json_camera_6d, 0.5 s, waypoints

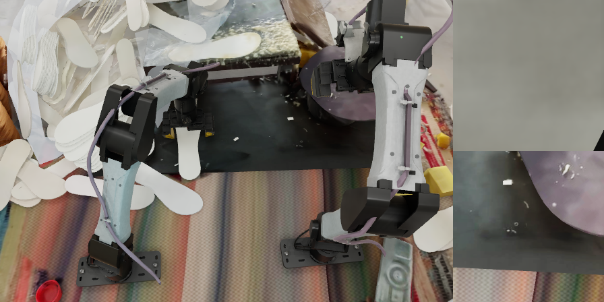R 253 -143 748, -3 5 100, 100 -9 3, 94. L -113 -53 1052, -2 51 86, 100 -5 5, 93. Camera 893, -1 -51 -86
{"right": {"position": [0.253, -0.143, 0.748], "rotation": [-0.095, -0.994, 0.045, 0.995, -0.094, 0.033], "gripper": 0.094}, "left": {"position": [-0.113, -0.053, 1.052], "rotation": [-0.071, -0.857, 0.511, 0.997, -0.053, 0.049], "gripper": 0.093}}

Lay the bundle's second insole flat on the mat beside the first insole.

{"right": {"position": [0.253, -0.143, 0.747], "rotation": [-0.095, -0.995, 0.044, 0.995, -0.093, 0.033], "gripper": 0.094}, "left": {"position": [-0.160, -0.091, 0.934], "rotation": [-0.582, -0.731, 0.357, 0.812, -0.546, 0.206], "gripper": 0.094}}
